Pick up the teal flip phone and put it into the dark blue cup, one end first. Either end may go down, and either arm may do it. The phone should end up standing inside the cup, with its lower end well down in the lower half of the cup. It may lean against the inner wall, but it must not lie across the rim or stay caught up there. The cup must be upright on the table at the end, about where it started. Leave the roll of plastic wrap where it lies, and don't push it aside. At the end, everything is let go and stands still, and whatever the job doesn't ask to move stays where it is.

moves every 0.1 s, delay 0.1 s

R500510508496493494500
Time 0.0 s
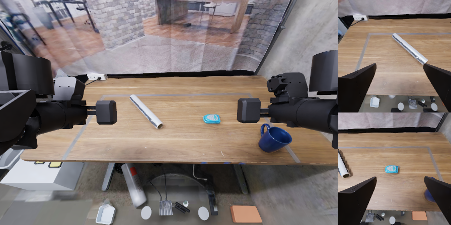C547 R567571317499563578600500501086 L442573317500565576600499501087

R500519516493487488500
R500531527489477482500
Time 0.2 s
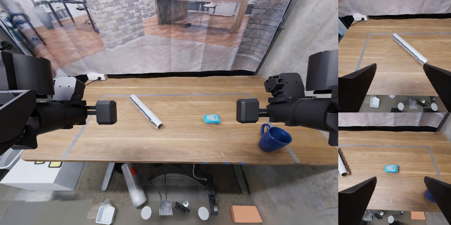C547 R568575320498567574599493510086 L442573317500565576600499501086

R500538534486470479500
R500541538486465480500
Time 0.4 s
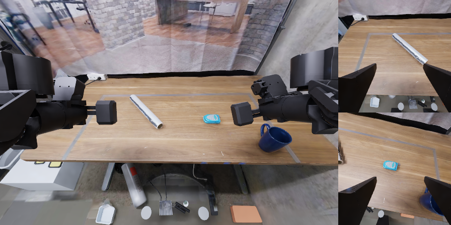C547 R568582327493574567593481530086 L442573317500565576600499501086

R500542539486464482500
R500541539489462485500
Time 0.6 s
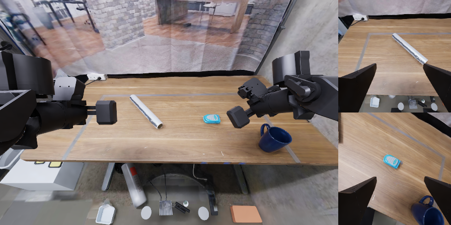C547 R568591335487581557580475555086 L442573317500565576600499501086

R500541538490461487500
R499544536492460490500
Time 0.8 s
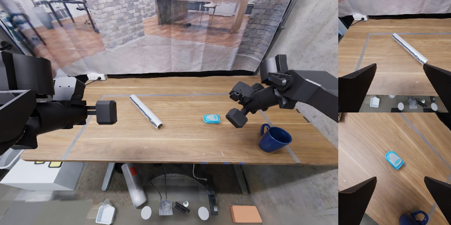C547 R568600343481587546559473576086 L442573317500565576600499501086

R500545536493460492500
R499542529495464496500
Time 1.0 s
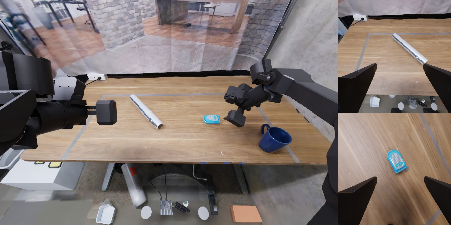C547 R567609350474590535535475590086 L442573317500565576600499501086

R500538523497468498500
R500528515498477500500
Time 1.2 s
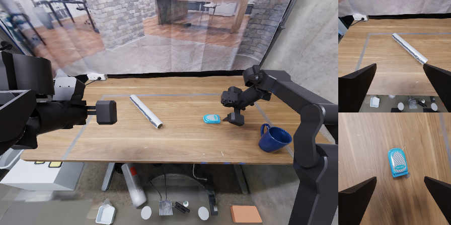C547 R567617354468591526514477596086 L442573317500565576600499501086

R500520510499484500500
R500509504500493500500
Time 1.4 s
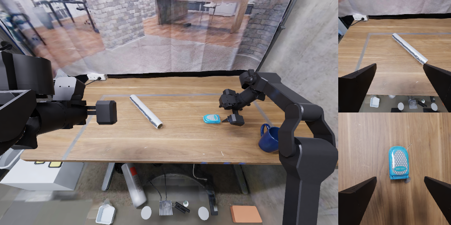C547 R567621356466591521504479598086 L442573317500565576600499501086

R500503502
hold
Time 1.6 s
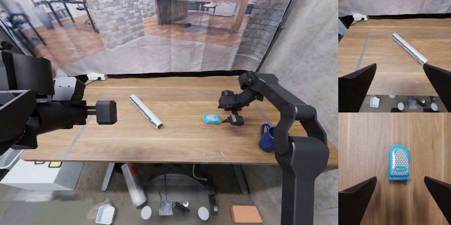C547 R567623357465591520500478598086 L442573317500565576600499501086

hold
hold
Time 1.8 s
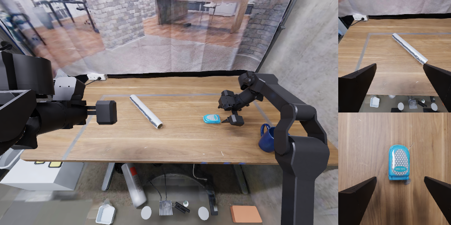C547 R567623357465591520500478598086 L442573317500565576600499501086

R499507502500500500492
R500516503500501500492
R499522504500501500491
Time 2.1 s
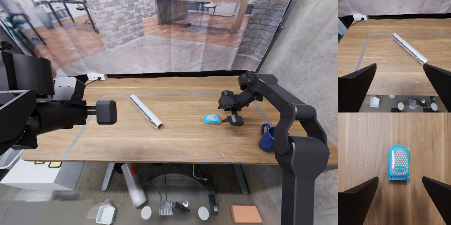C547 R567625357465591520500478598076 L442573317500565576600499501086

R499524504500501500494
R498518503500500500490
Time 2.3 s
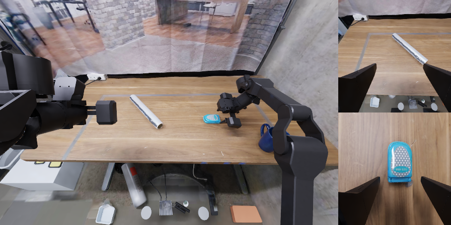C547 R567629358465591521501478598070 L442573317500565576600499501086

R499512502
R499506502500500500485
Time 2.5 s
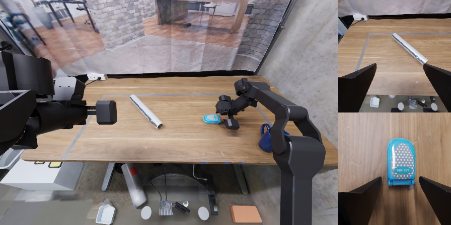C547 R567632358465591521501478598064 L442573317500565576600499501086

R499504501500500500485
R500502501500500500485
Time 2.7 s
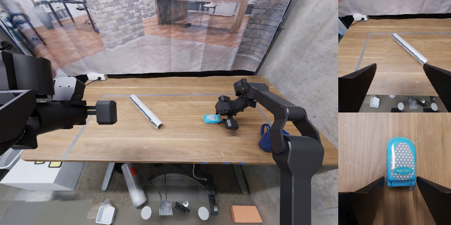C547 R567633359465591521501478598052 L442573317500565576600499501086

R500501500500500500485
R500501500500500500485
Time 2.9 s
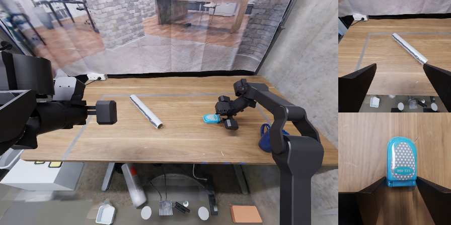C547 R567633359465591521501478598049 L442573317500565576600499501086

R500501499500500500485
R500501500500500500492
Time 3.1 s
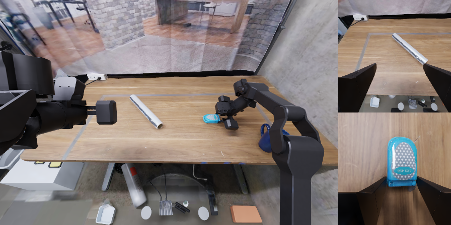C547 R567633359465591521501478597049 L442573317500565576600499501086

R500501500500500500492
R500500500500500500492
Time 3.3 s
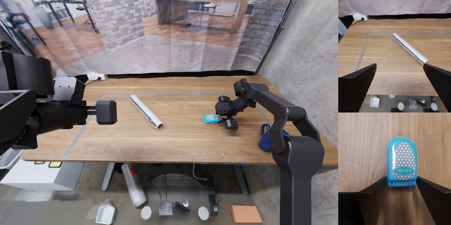C547 R567633359465591521501478597049 L442573317500565576600499501086

R500492498504496496490
R501483497508492493490
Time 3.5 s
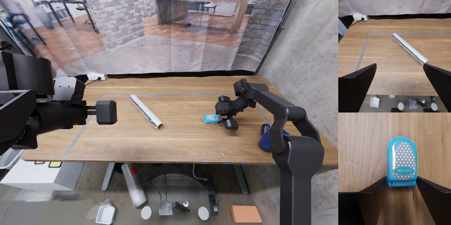C547 R567633358465591521500477597049 L442573317500565576600499501086

R504469492514487487490
R507459489518484483490
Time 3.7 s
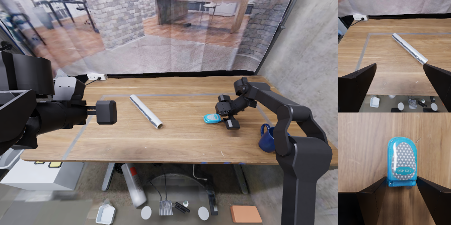C547 R567628357470592527489469595049 L442573317500565576600499501086

R515454484521483478490
R520451481522483475490
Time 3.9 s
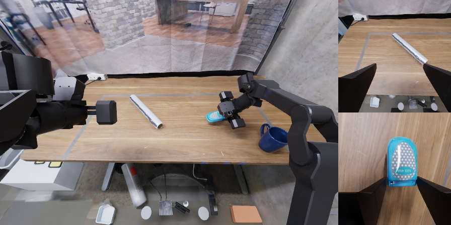C547 R570619354480591537473459587049 L442573317500565576600499501086

R526453477521484473490
R530456474520487472490
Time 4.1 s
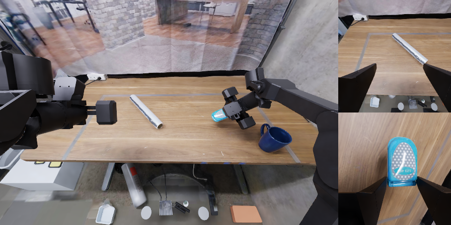C547 R573611351488588546459453579049 L442574317500565576600499501086

R534461471518490470490
R536465470517492469490
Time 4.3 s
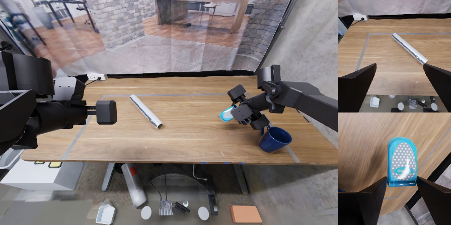C547 R581601344503580560440453565049 L442574317500565576600499501086

R540470469514496469490
R541474467512498468490
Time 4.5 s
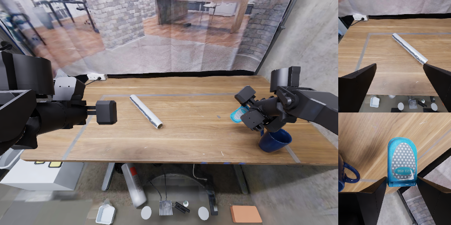C547 R589595338516571569428461557049 L442574317500565576600499501086

R543479466509501468490
R543483465508503468490
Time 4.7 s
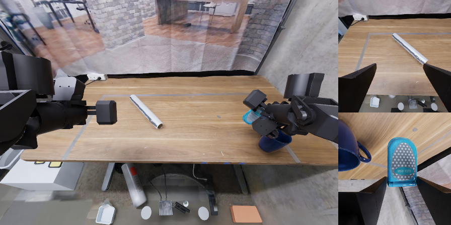C547 R597591332531561573420474555049 L442574317500565576600499501086

R539488469506506472490
R534491472504507476490
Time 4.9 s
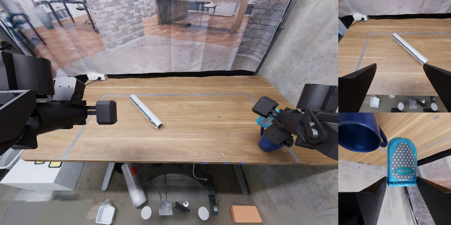C547 R604589327541552575419484556049 L442574317500565576600499501086

R524495480502505483490
R516497486501504489490
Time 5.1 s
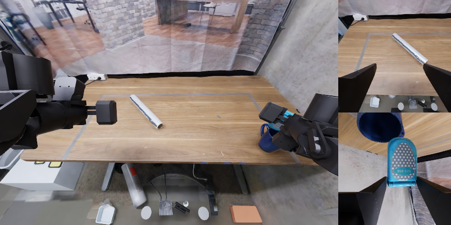C547 R610587322552543574419495559049 L442574317500565576600499501086

R507498494501502494490
R503498498
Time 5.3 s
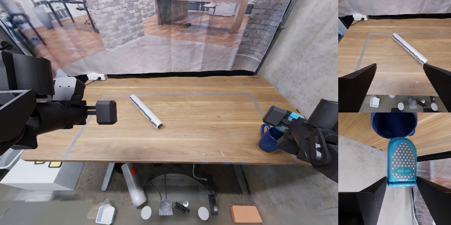C547 R613587320557539573421500561049 L442574317500565576600499501086

R500498500
hold
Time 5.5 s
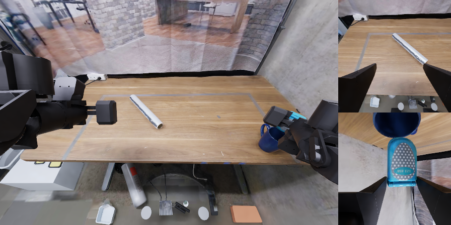C547 R613587320557539573421500561049 L442574317500565576600499501086

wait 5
R503507498
R506514496
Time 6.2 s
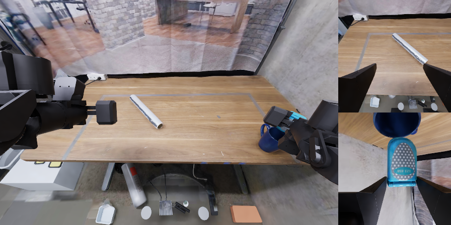C547 R614587319557538573421501561049 L442574317500565576600499501086

R505524496
R503530498
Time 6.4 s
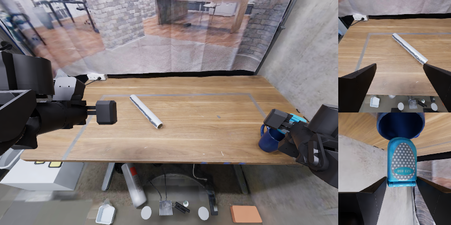C547 R615592318557538573421500561049 L442574317500565576600499501086

R501533499
R501533499
